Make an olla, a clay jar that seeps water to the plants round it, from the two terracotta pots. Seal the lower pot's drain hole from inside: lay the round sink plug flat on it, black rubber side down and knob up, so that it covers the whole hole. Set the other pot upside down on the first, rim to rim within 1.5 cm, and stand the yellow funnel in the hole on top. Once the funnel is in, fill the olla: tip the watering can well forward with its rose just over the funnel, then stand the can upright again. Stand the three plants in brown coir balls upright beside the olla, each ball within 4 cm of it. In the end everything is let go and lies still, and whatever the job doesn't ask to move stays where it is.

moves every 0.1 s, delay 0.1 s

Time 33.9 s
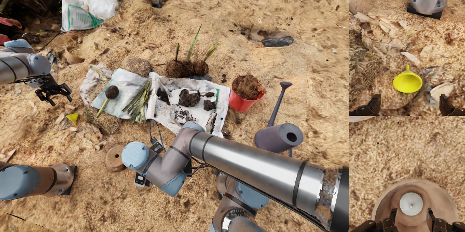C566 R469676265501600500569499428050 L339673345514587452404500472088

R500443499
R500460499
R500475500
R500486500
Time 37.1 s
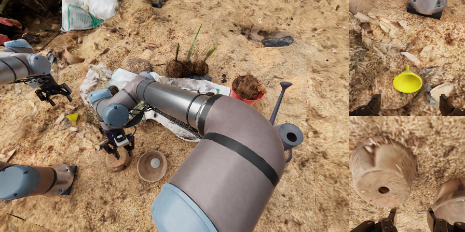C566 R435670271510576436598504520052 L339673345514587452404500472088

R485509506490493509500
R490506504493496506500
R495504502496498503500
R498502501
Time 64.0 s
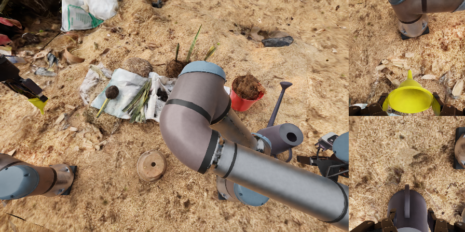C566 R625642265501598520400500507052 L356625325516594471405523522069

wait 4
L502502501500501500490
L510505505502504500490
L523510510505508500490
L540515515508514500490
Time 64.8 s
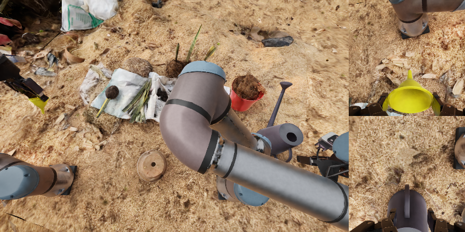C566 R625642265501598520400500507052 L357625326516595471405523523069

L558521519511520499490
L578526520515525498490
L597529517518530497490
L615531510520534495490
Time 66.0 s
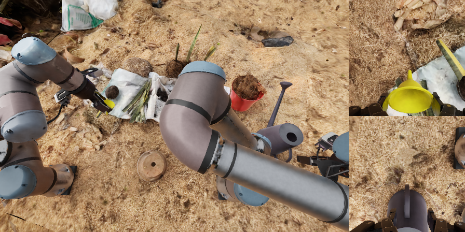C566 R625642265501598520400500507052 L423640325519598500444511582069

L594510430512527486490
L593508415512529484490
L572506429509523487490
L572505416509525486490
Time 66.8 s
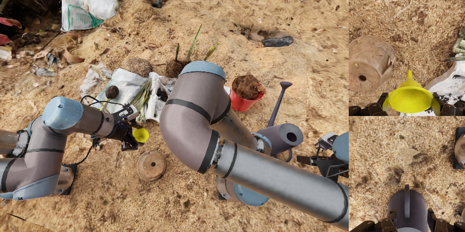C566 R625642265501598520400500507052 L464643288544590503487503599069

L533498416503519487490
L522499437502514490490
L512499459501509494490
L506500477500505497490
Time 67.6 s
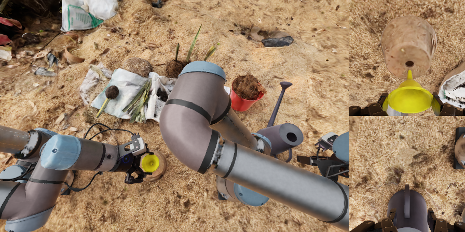C566 R625642265501598520400500507052 L474642263555583496507500600069

L499501499
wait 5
L500504500
L500508500
L500508500
L500511500
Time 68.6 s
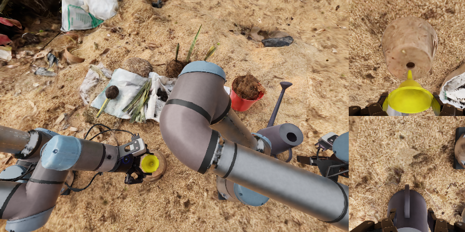C566 R625642265501598520400500507052 L474643262555583496507501600069

L500512500
L500513500
L500512500
L500511500
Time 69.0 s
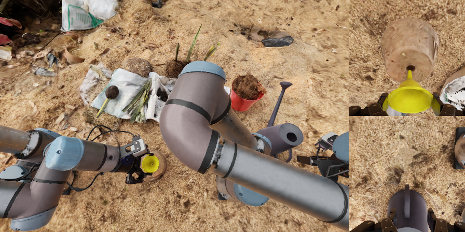C566 R625642265501598520400500507052 L474646262555583496507501600069

L500511500
L500510500
L500510500
L500509500501500499490
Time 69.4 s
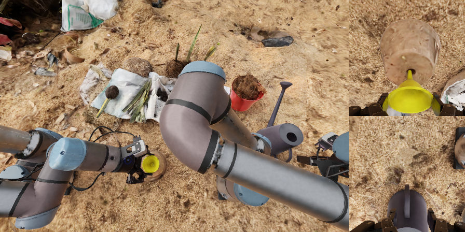C566 R625642265501598520400500507052 L474649262555583496507501600069

L501508500
L501507500
L501506500
L500506500
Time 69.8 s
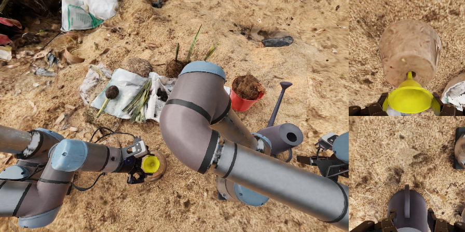C566 R625642265501598520400500507052 L474650262556583496507500600069

L500505501
L500505501
L500505501
L500504500
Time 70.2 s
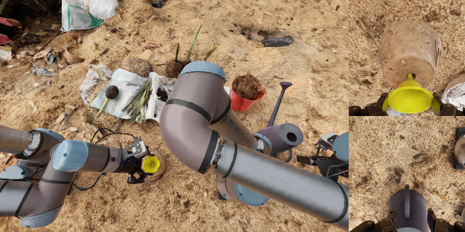C566 R625642265501598520400500507052 L474652262556583496507500600069

L500504500
L501504500
L501504500
L501504500
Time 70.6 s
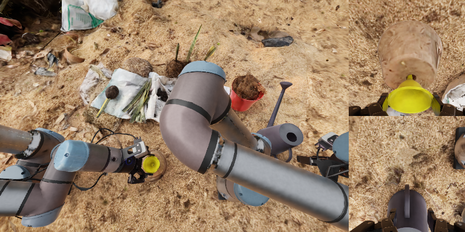C566 R625642265501598520400500507052 L474653262556583496507500600069

L501504501
L500504501
L500504501
L500504501
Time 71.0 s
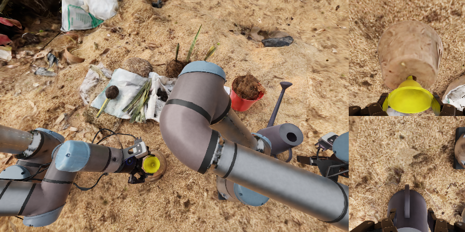C566 R625642265501598520400500507052 L474653262556583496507500600069

L500503501
L500502501
hold
hold
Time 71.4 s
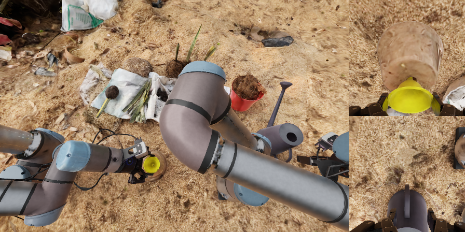C566 R625642265501598520400500507052 L474654262556583496507500600069

L501500500500500500520
L500500500500500500520
L500500500500500500520
L500500500500500500520
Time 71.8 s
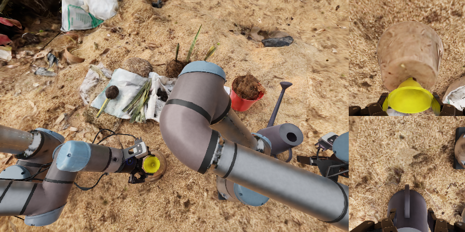C566 R625642265501598520400500507052 L474654262556583496507500600070

L496493500500500500516
L491486501
L486469501
L482453501
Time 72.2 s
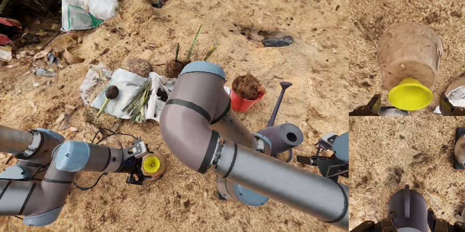C566 R625642265501598520400500507052 L473653262556583496507500600088

L483440501
L484431500
L487436500
L490444500
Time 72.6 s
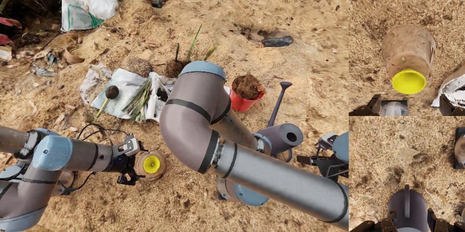C566 R625642265501598520400500507052 L469641263555583496507500600088

L493461500
L496475499
L498486499
L499492499
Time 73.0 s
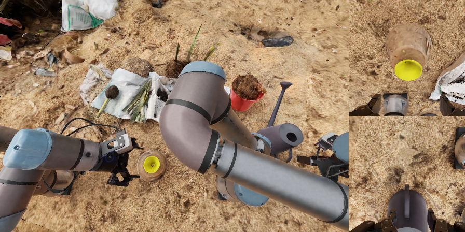C566 R625642265501598520400500507052 L467631263555583496507500600088

L499495499
L500497499
L500498499
hold
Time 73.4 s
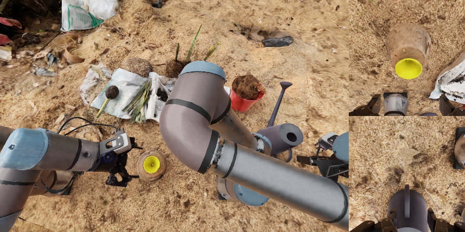C566 R625642265501598520400500507052 L467629263556583496507500600088

hold
hold
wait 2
L497493502500498500460
L494486505500497500460
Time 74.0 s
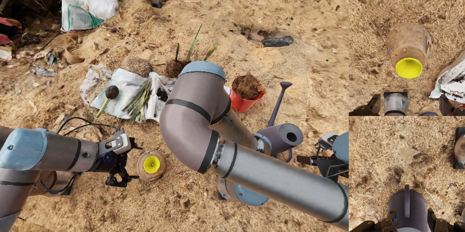C566 R625642265501598520400500507052 L467629263556583496507500600088

L486470510500493500460
L480457514500490500490
L473443519500486500474
L468433522500484500487
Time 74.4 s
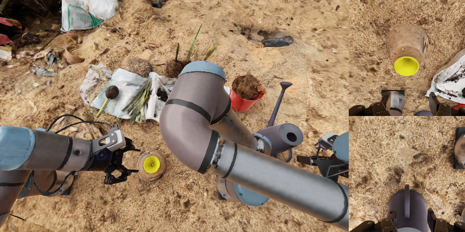C566 R625642265501598520400500507052 L464623264556583499502500600055

L465426524500483500500
L463422526500482500500
L463423525500482500500
L464426524500483500500
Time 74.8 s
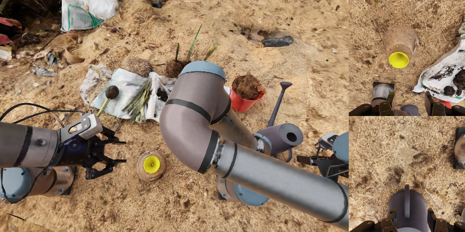C566 R625642265501598520400500507052 L457606270555583507488500599049

L470438520500485500500
L475449517500488500500
L483466512500492500500
L489479507500495500500
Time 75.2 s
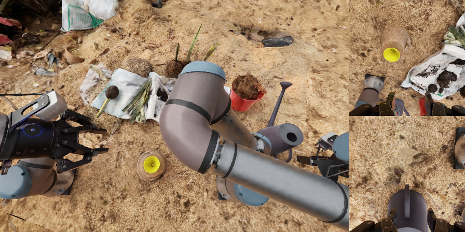C566 R625642265501598520400500507052 L449590275554583514475500597049

L494489504
L497495502
L498498501
hold
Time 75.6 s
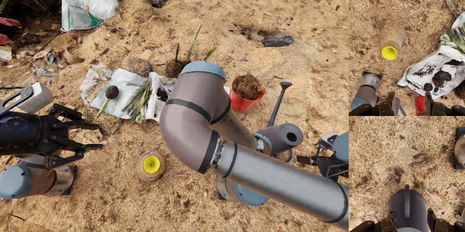C566 R625642265501598520400500507052 L447587276554583516472500596049

hold
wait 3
R502508501
R506527502
R509552505
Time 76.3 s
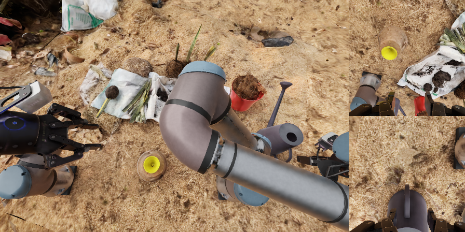C566 R625642265501598520400500507052 L447586276554583516472500596049

R509574509
R505583512
R501574512501499500500
R498553510
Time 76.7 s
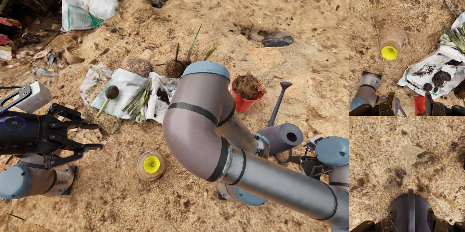C566 R627657266501598520400500507052 L447586276554583516472500596049

R497533507
R498518504
R499509502
R499505501
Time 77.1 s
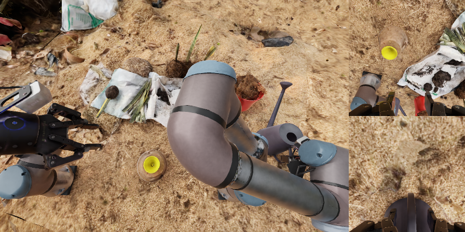C566 R627667268501598521400500506052 L447586276554583516472500596049

R500502501
hold
hold
hold
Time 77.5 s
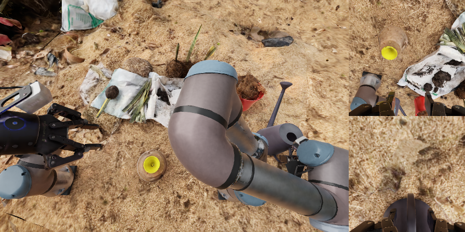C566 R626668269501598521400500506052 L447586276554583516472500596049

hold
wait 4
R500500499499500500460
R500500499499500500460
R499500499500500500460
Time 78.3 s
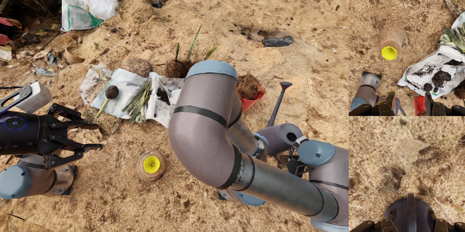C566 R627668269501598521400500506052 L447586276554583516472500596049

R500500500
R500500500500500500460
R500501500500500500472
R500501500500500500486
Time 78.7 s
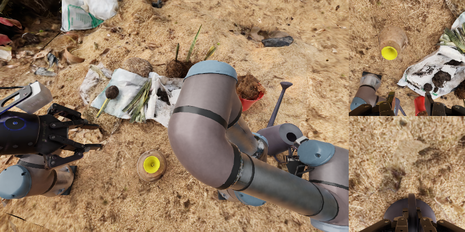C566 R626668268501598521400500506015 L447586276554583516472500596049

R500501500500500500486
R500501500500500500486
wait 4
R499493501
R499486501
R499472501
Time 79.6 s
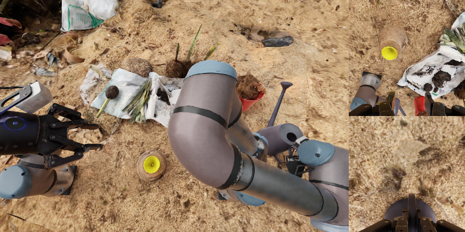C566 R627668268501598521400500506014 L447586276554583516472500596049

R500458500
R500441500
R500428500
R500416500
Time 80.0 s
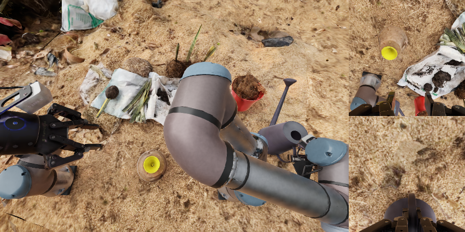C566 R626659268501598521400499506014 L447586276554583516472500596049

R500408500
R500427500
R499425500
R499422500
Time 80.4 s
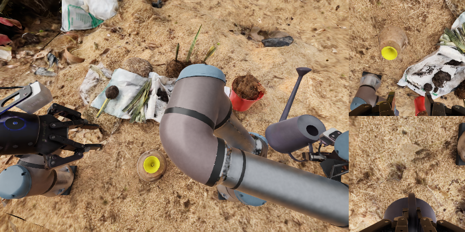C566 R627640268501598521400499506014 L447586276554583516472500596049

R499416500
R499410500
R499415500
R499422500
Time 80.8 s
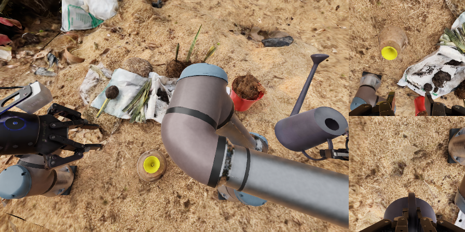C566 R627621268501598521400500506014 L447586276554583516472500596049

R499436500
R499449500
R499465500
R500478500
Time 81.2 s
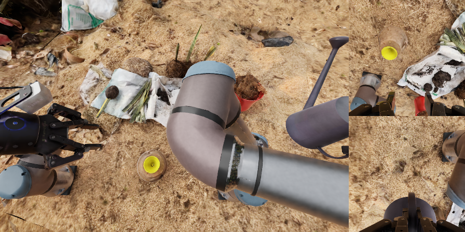C566 R627605268501598521400500506014 L447586276554583516472500596049

R500488500
R500494500
R500496501
R499498501
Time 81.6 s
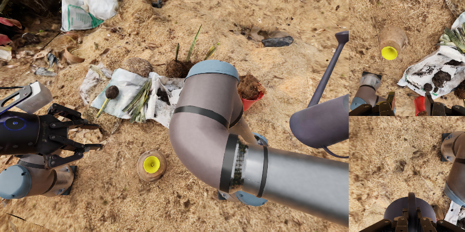C566 R627601268501598521400500506014 L447586276554583516472500596049

R499498501
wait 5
R500501501
R499502504500496499490
R497504510499492499490
R494506517498486499490
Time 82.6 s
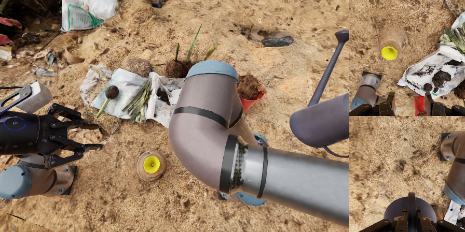C566 R626600269501598521400500506014 L447586276554583516472500596049

R490509525497479499490
R486511533496473498490
R482514540495467498490
R477516546495462497490
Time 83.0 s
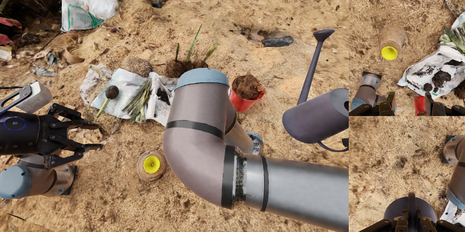C566 R624602274499598519400501490014 L447586276554583516472500596049

R471518551495458497490
R464519555494453496490
R457520558494450495490
R450521560494447495490
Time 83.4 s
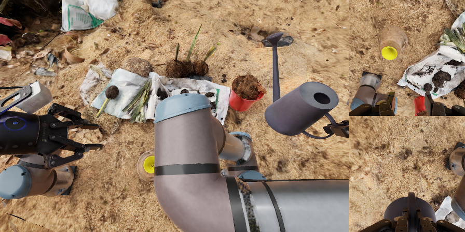C566 R618606286497599513409503458014 L447586276554583516472500596049

R442522560494445494490
R435523559495443493490
R428523556495442493490
R422524552496441492490
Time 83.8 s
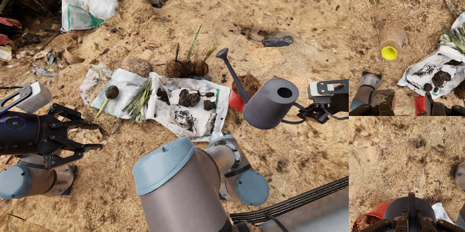C566 R605611301497600507437504422014 L447586276554583516472500596049

R417523547496442492490
R413523540497443492490
R410522533498444492490
R409521526498446492490
